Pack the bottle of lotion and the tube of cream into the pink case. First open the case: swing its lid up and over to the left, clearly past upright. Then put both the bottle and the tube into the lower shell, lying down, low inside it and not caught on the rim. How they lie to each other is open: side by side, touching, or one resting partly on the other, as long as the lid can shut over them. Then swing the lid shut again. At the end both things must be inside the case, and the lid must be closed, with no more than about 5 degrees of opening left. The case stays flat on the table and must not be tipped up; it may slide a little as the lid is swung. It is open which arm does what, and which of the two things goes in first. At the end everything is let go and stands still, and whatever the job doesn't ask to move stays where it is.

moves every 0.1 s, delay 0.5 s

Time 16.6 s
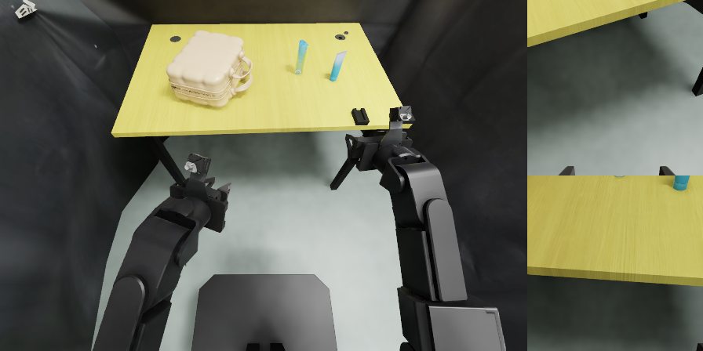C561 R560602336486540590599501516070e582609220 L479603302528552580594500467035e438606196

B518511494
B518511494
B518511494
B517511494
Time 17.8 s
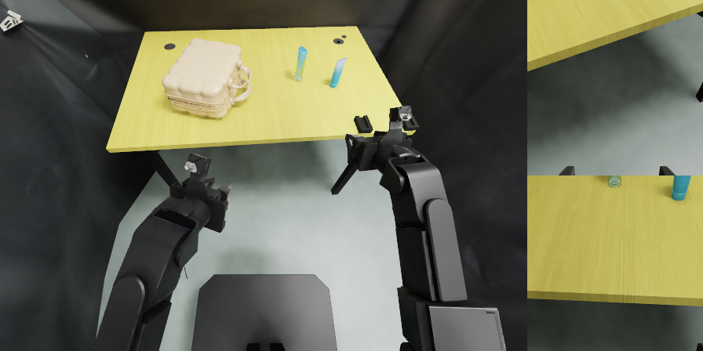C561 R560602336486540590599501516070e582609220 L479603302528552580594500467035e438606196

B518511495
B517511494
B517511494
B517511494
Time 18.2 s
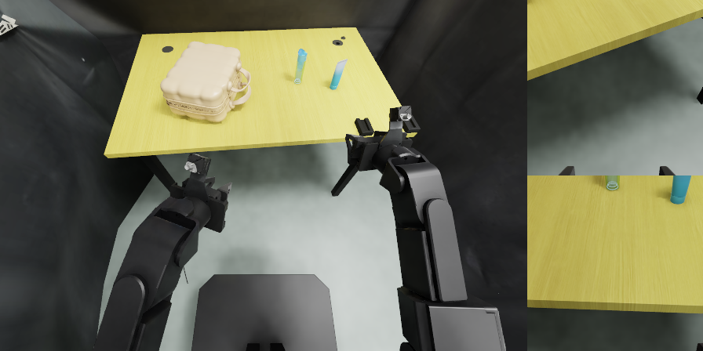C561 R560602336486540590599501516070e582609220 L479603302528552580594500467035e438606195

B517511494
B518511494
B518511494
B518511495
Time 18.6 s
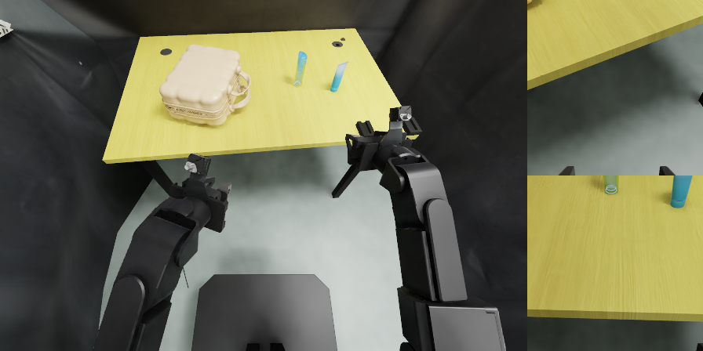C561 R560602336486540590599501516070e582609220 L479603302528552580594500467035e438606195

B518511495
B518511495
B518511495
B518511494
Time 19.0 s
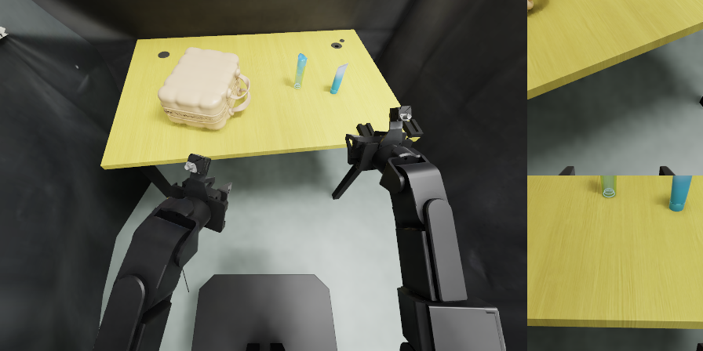C561 R560602336486540590599501516070e582609220 L479603302528552580594500467035e438606195

B517511494
B517511494
B517511494
B517511495
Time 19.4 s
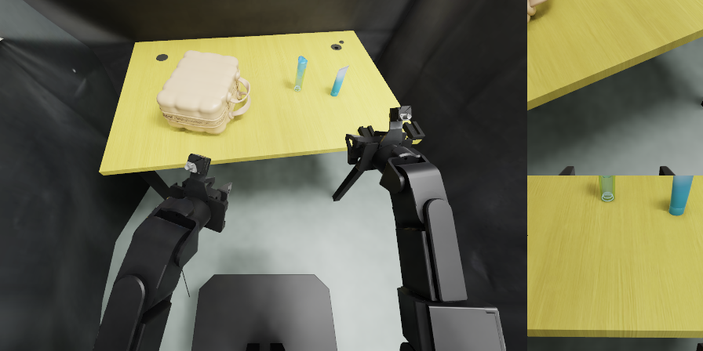C561 R560602336486540590599501516070e582609220 L479603302528552580594500467035e438606195

B518511495
B518511494
B518511494
B518511494
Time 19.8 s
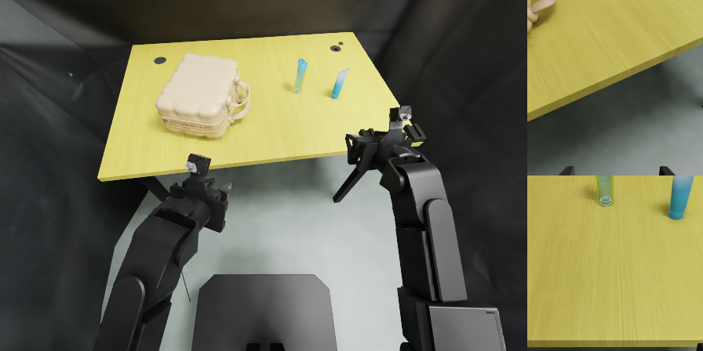C561 R560602336486540590599501516070e582609220 L479603302528552580594500467035e438606195

B518511494
B518511495
B517511495
B517511495
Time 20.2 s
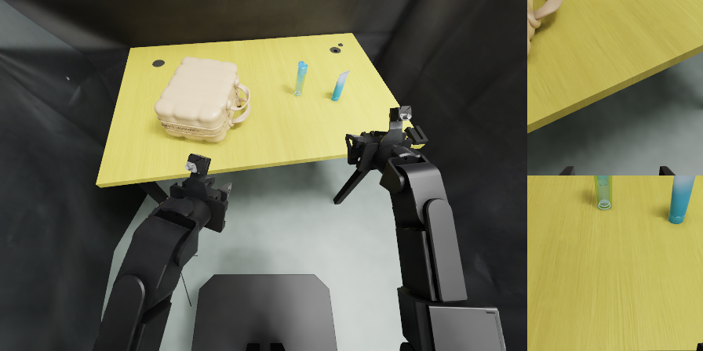C561 R560602336486540590599501516070e582609220 L479603302528552580594500467035e438606195

B517511494
B517511494
B518511494
B518511494
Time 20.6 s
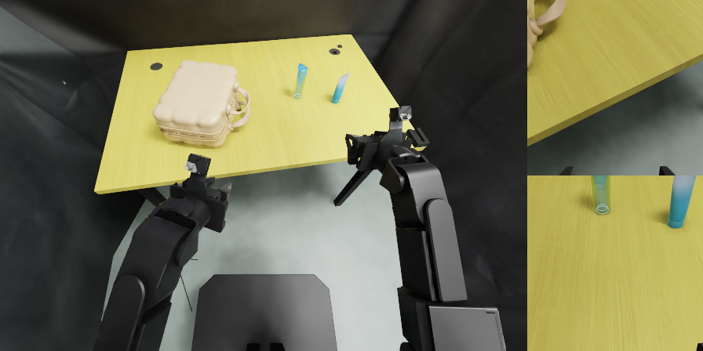C561 R560602336486540590599501516070e582609220 L479603302528552580594500467035e438606195

B518511494
B518511495
B518511495
B517511495
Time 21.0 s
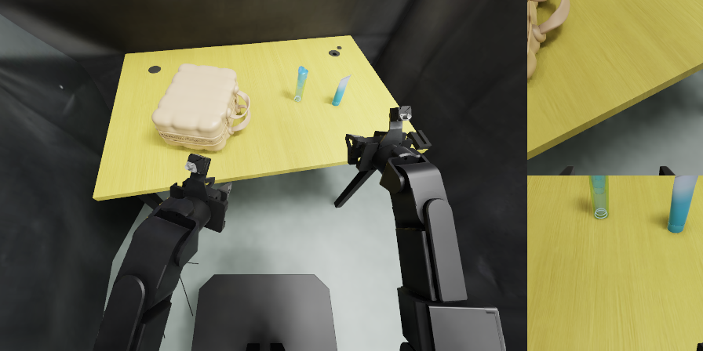C561 R560602336486540590599501516070e582609220 L479603302528552580594500467035e438606195

B517511494
B517512494
B517512494
B518511494
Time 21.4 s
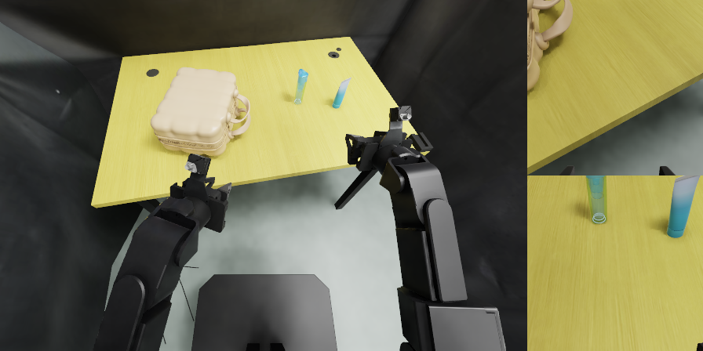C561 R560602336486540590599501516070e582609220 L479603302528552580594500467035e438606195

B518511494
B518511495
B518511495
B517511494
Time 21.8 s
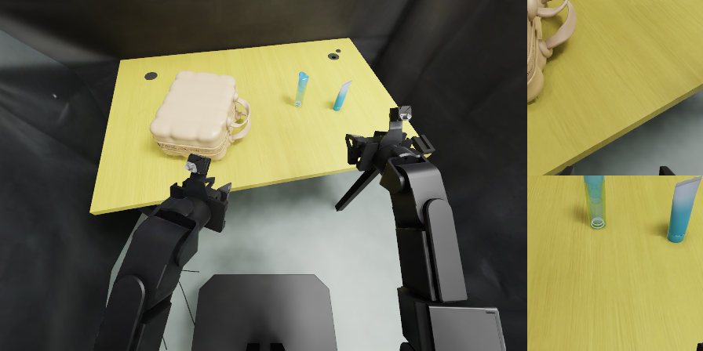C561 R560602336486540590599501516070e582609220 L479603302528552580594500467035e438606196

B517511494
B517511494
B517511494
B518511495
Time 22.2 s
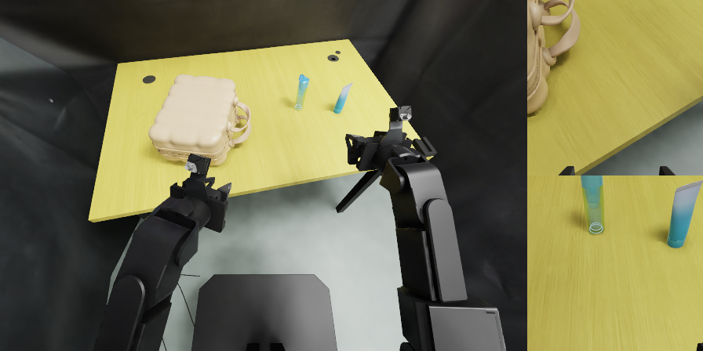C561 R560602336486540590599501516070e582609220 L479603302528552580594500467035e438606195

B518511495
B518511495
B518512494
B517512494
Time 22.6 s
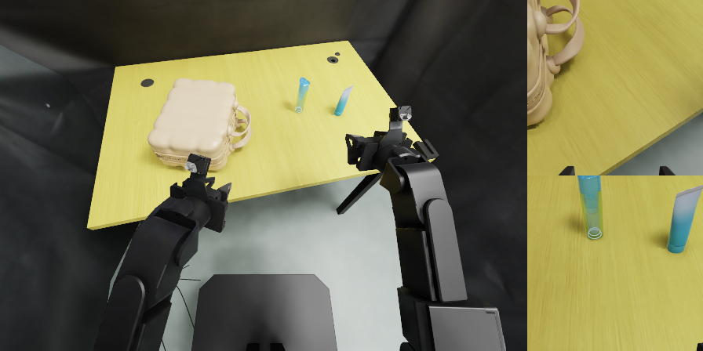C561 R560602336486540590599501516070e582609220 L479603302528552580594500467035e438606195

B517512494
B517511494
B518511494
B518511494
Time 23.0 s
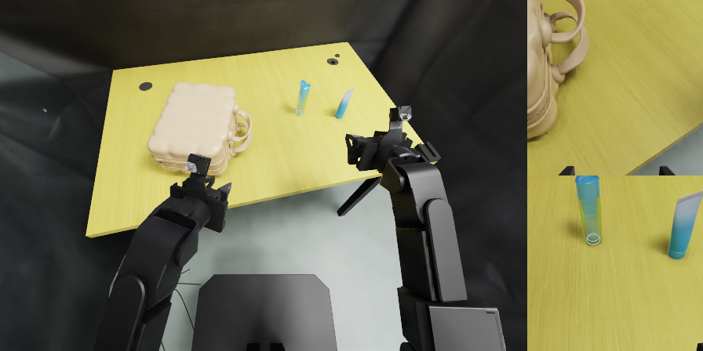C561 R560602336486540590599501516070e582609220 L479603302528552580594500467035e438606195

B518511495
B518511495
B517511495
B517511495
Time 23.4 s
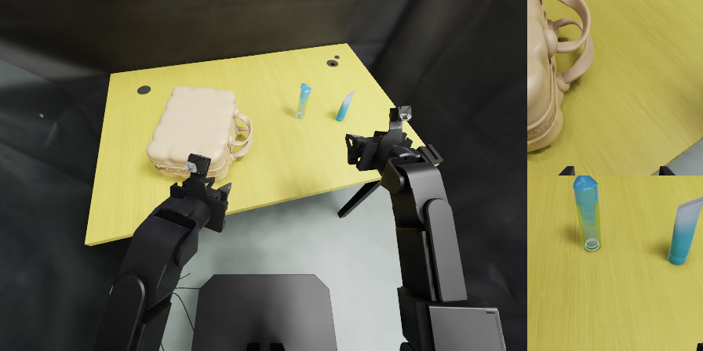C561 R560602336486540590599501516070e582609220 L479603302528552580594500467035e438606195

B517511494
B517511494
B517511494
B518511494
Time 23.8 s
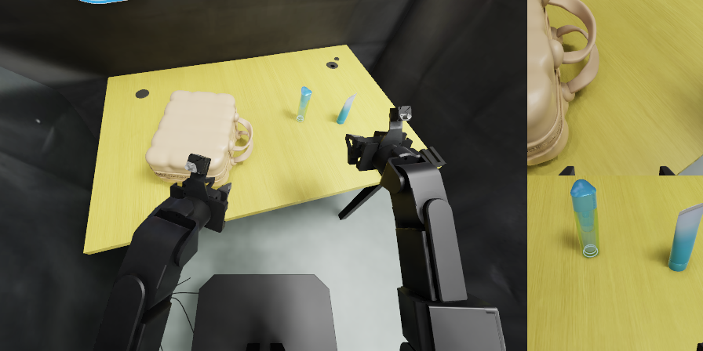C561 R560602336486540590599501516070e582609220 L479603302528552580594500467035e438606195

B518511494
B518511495
B518512495
B517512495
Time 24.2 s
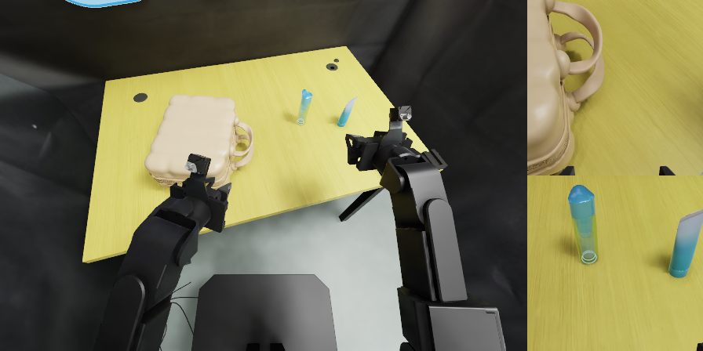C561 R560602336486540590599501516070e582609220 L479603302528552580594500467035e438606195

B517512494
B517511494
B517511494
B517511494
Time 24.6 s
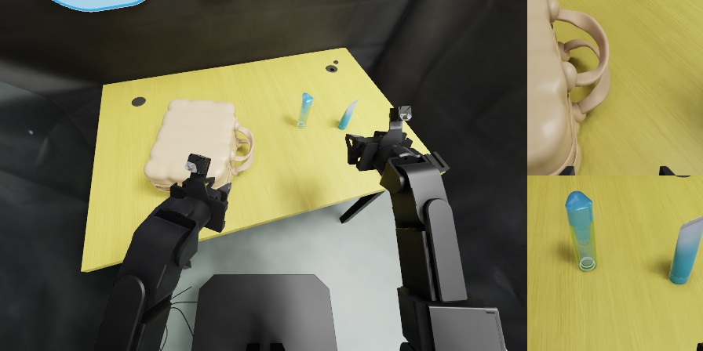C561 R560602336486540590599501516070e582609220 L479603302528552580594500467035e438606195

B517511495
B518511495
B518511494
B518511494
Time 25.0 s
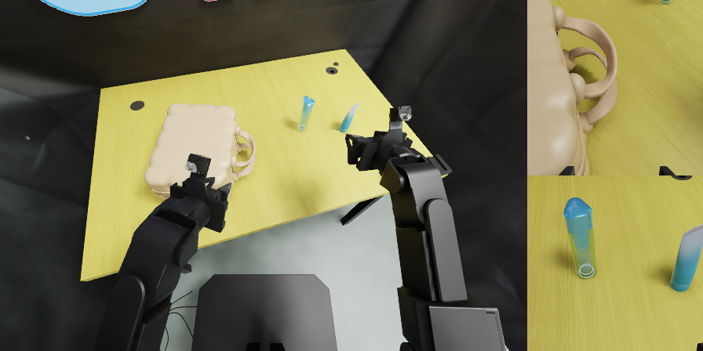C561 R560602336486540590599501516070e582609220 L479603302528552580594500467035e438606195

B518511494
B517511494
B517512495
B517512495
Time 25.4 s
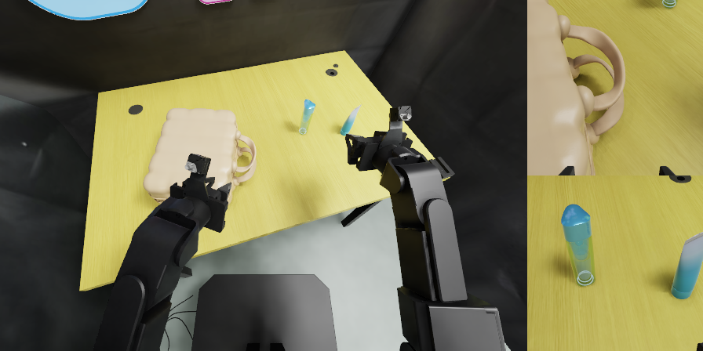C561 R560602336486540590599501516070e582609220 L479603302528552580594500467035e438606195

B517512495
B517511494
B517511494
B517511494
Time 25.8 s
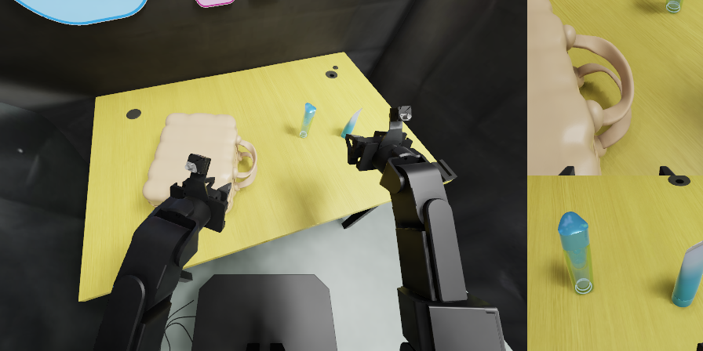C561 R560602336486540590599501516071e582609220 L479603302528552580594500467035e438606195

B518511494
B518511495
B518511494
B518511494
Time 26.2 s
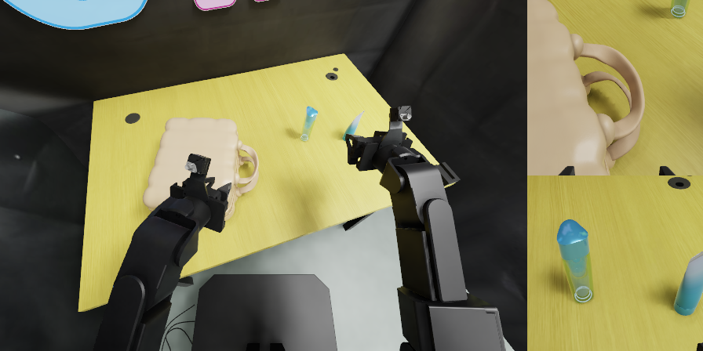C561 R560602336486540590599501516071e582609220 L479603302528552580594500467035e438606195

B513509496
B508506498
B504504499
hold
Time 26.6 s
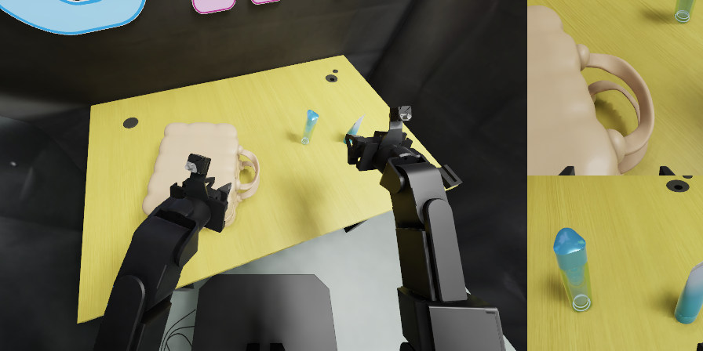C561 R560602336486540590599501516071e582609220 L479603302528552580594500467035e438606195

hold
hold
L497499502 B498498501
L494499505 B496494502
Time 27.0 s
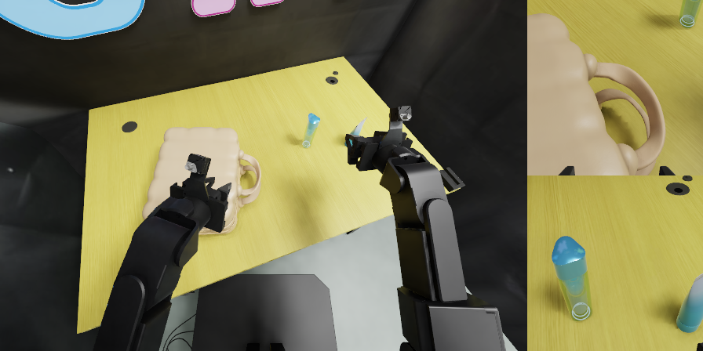C561 R560602336486540590599501516071e582609220 L479603302528552580594500467035e438606195

L491499507 B494490502
L489498509501501501500 B492486502
L489499509 B491484503
L489501509 B491483503
L489500510 B491483504
L490500510 B491483504
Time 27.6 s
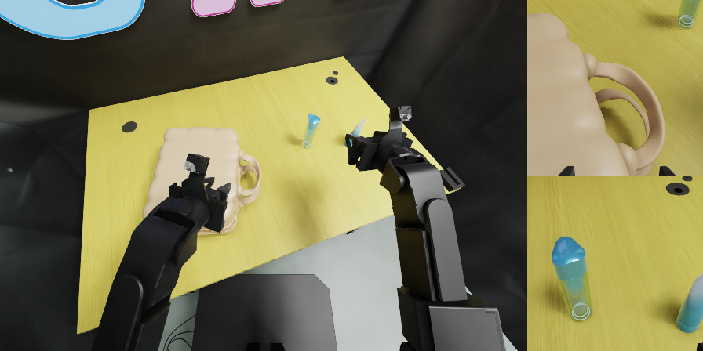C561 R560602336486540590599501516071e582609220 L478602302529552580594499467035e437606196

L489500510 B490483503
L489501509500501500500 B490483503
L489501509 B490483503
L490500507 B493487503
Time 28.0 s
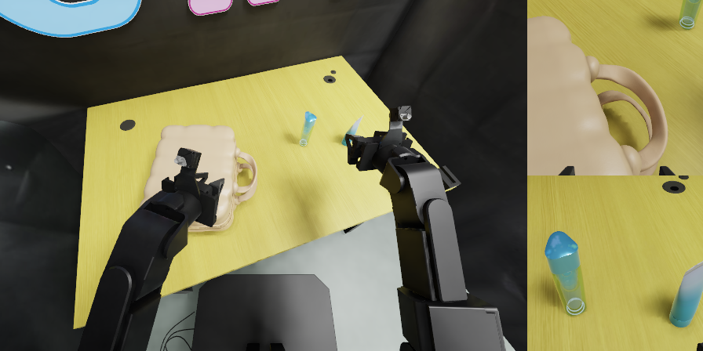C561 R560602336486540590599501516071e582609220 L475602304530552580594499465035e433606198

L496499505 B495491502
L499499503 B497495501
L498499503
L498499503
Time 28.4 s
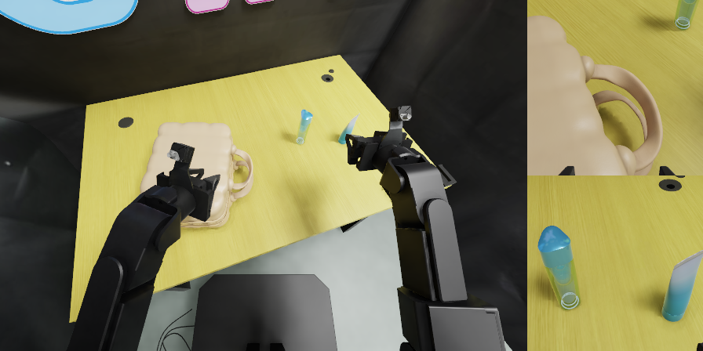C561 R560602336486540590599501516071e581609220 L471603307530552580594500465035e430606201

L498499503
L498499502
hold
hold
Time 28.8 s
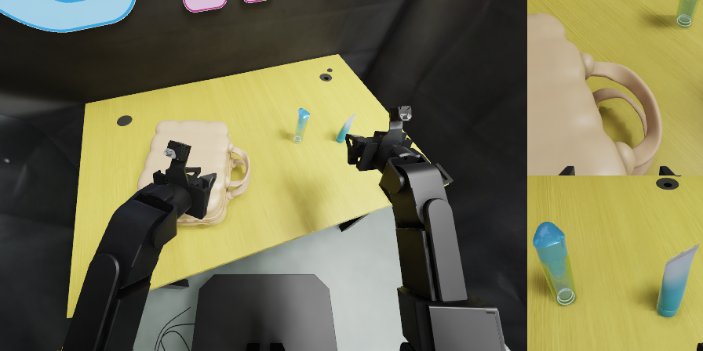C561 R560602336486540590599501516071e582609220 L471603307530552580594500465035e429605201

hold
L504503503499499503500
L507506505499498505500
L519513510499498507500
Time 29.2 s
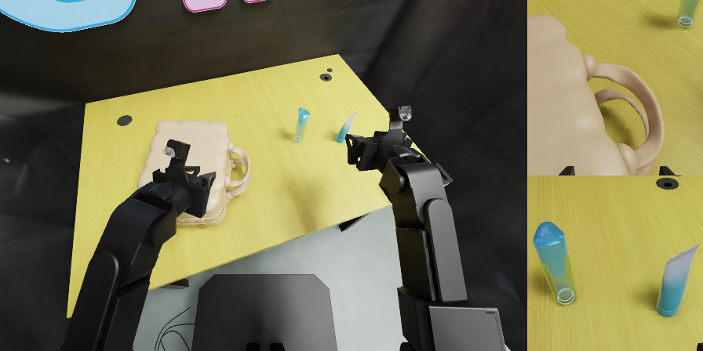C561 R560602336486540590599501516071e582609220 L470603308530552580594500465035e429606202

L527520512498497510500
L537528516497495512500
L541533519497494516500
L543533516495496512500
L537529513496497510500
L523519509498498509500e513502519
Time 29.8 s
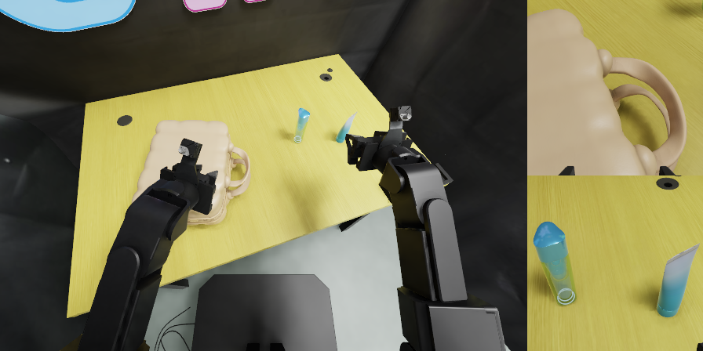C561 R560602336486540590599501516071e582609220 L473607312518556581594514470035e436608206

L521515505497500505500e503501518
L511505503499501504500
L505502500
L503499498
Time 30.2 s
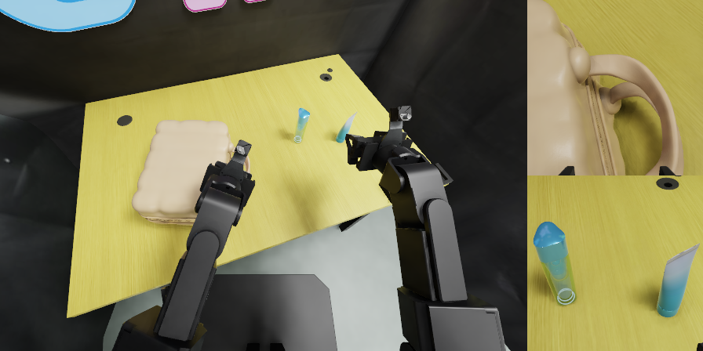C561 R560602336486540590599501516071e582609220 L484619320496560580591534479035e450612214

L503499498
L503498498
L503499498
L502499499
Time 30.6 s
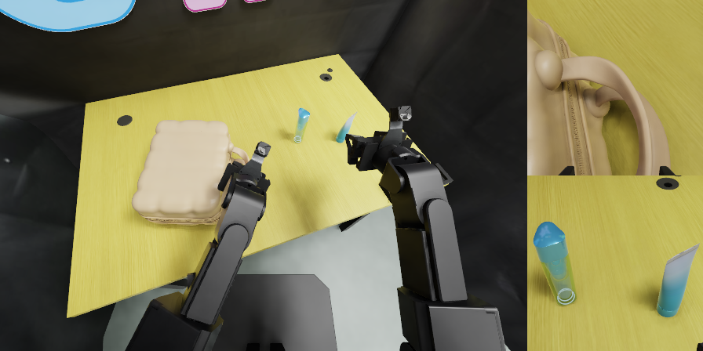C561 R560602336486540590599501516071e582609220 L488622321493562578590537478035e452612219

hold
hold
L501504501
L501508503
L501520508
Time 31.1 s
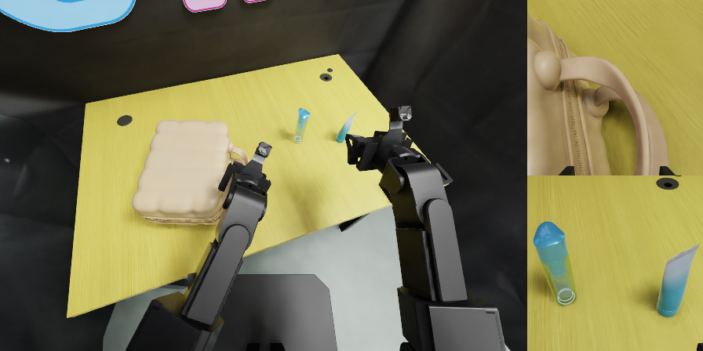C561 R560602336486540590599501516071e582609220 L489622321493562578590538478035e452612219

L501528514e491499515
L500530516e490499520
L500525516
L498522513
L498520512
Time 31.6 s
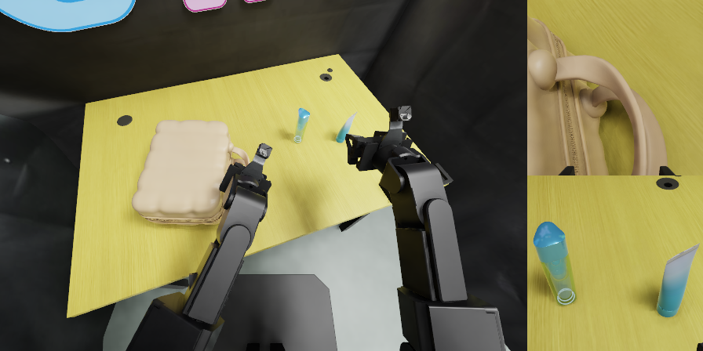C561 R560602336486540590599501516071e582609220 L489625322494561579590538478035e452612220

L497512511
L496507509e492498512
L498502506500499499495e492498509
L499499505501502501495
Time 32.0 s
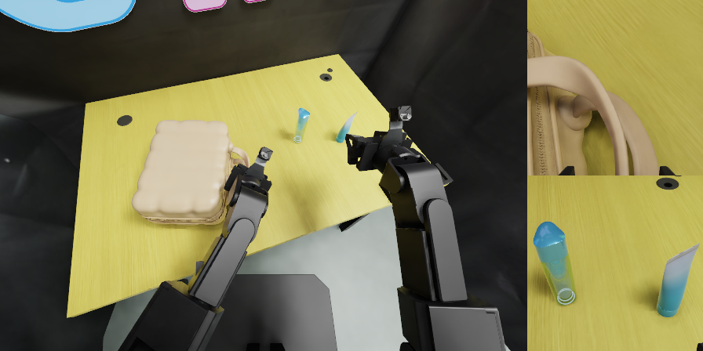C561 R560602336486540590599501516071e582609220 L490636328494561579590538477035e450612225

L498499502500500500491
L499499501500500499491
L500499502500500499491
L500500501500500499491
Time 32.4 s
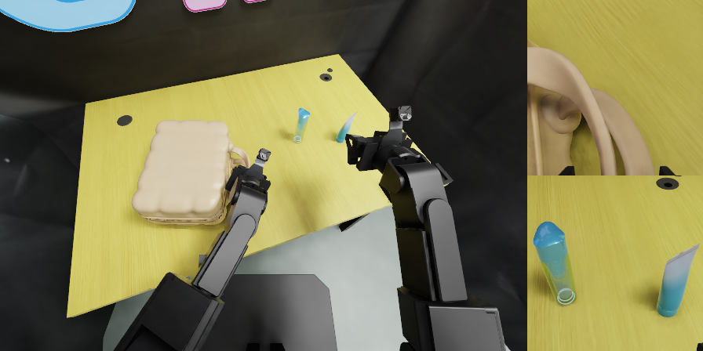C561 R560602336486540590599501516071e582609220 L490639330493562578590538478033e450612228

L500500500500500500491
L500501499499500500492
L500502499499500500494
L500502498499500500495
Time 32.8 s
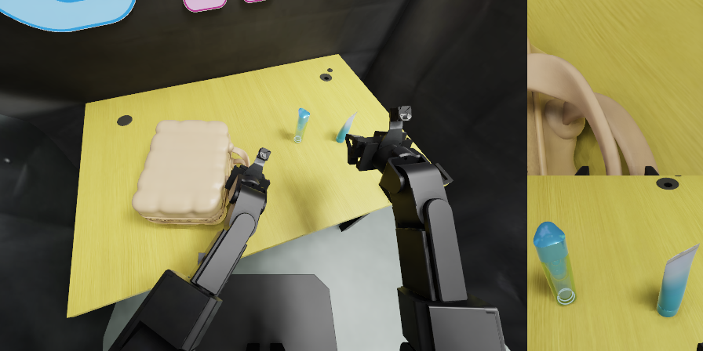C561 R560602336486540590599501516071e582609220 L489639331493561579590538478020e449612229

L500501499499500500495
L500501499500500500495
L499501499500500500495
L499501499500500500495
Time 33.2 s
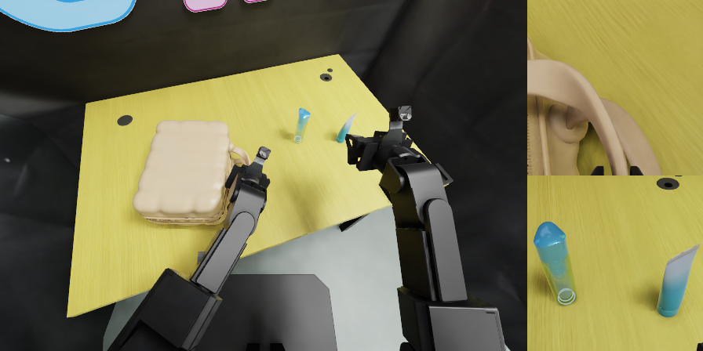C561 R560602336486540590599501516071e582609220 L489639331493561579590538478010e449612229

L499501499500500500495
L499501499500500500506
hold
L499501499
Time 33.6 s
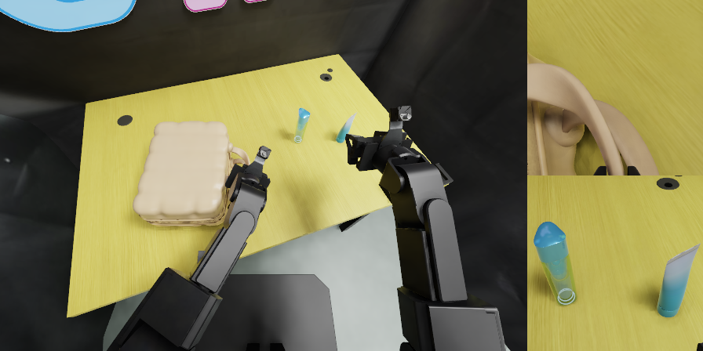C561 R560602336486540590599501516071e582609220 L489638332494561579590538478008e449612229

hold
hold
L499501499
L499501498
L499501498
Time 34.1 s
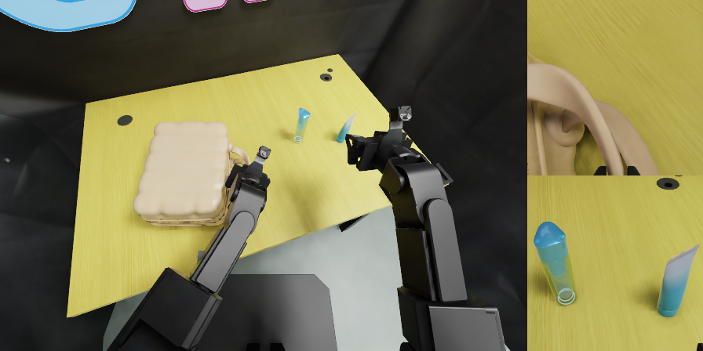C561 R560602336486540590599501516071e582609220 L489638332494561579590538478008e449612229

L499502498
L500501498
L499495498499500498500
L499488499499500495500
L496469499500500489500
L493452501501499484500
L486431505505499480500
